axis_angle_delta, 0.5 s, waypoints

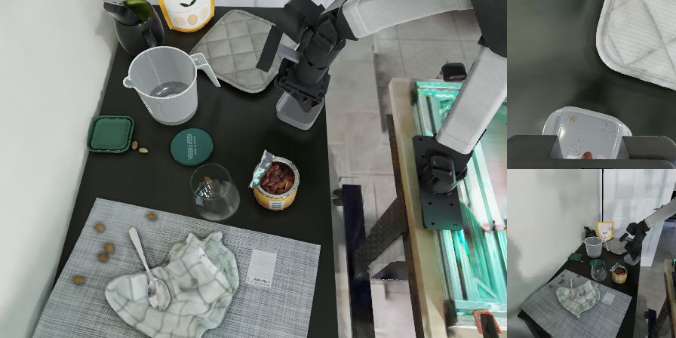R 248 -165 22, 29 -5 -96, -20 -98 -1, 17. Camera 325 349 703, 4 -46 -89, -100 -8 0

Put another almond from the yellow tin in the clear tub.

position: 0.9 -0.3 2.9; rotation: -0.60 -0.80 0.00 4.9; gripper: 1.9
